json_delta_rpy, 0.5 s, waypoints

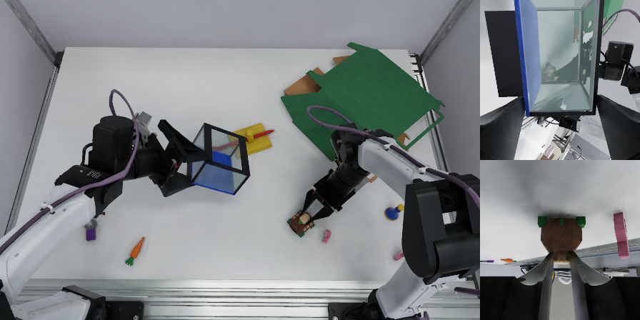R 230 -175 49, -26 33 -91, -77 -64 -1, 20. L 295 86 173, 44 -70 -56, 33 -46 82, 77. Camera 1 -7 860, 42 0 -91, 1 -100 0

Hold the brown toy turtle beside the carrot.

{"right": {"position": {"x": -0.3, "y": -0.1, "z": 0.0}, "rotation": {"roll": 0.0, "pitch": 0.0, "yaw": -0.1}, "grip": 0.00}, "left": {"position": {"x": -5.3, "y": -56.0, "z": -13.8}, "rotation": {"roll": -19.7, "pitch": -10.6, "yaw": -17.5}, "grip": 0.40}}
